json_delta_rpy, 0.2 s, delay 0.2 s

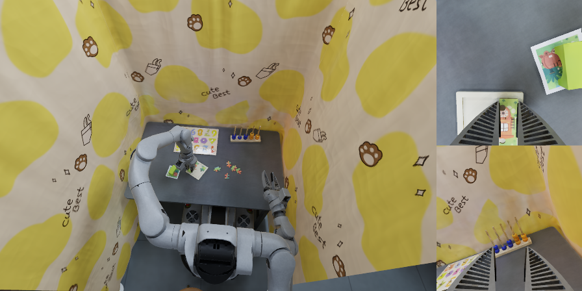R 426 -262 212, 97 16 -17, 7 -91 -41, 47. L 511 211 23, 0 0 -100, 49 87 0, 26. Camera -159 3 1384, 54 2 -84, 8 -100 2

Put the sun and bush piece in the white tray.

{"left": {"grip": 0.34}}
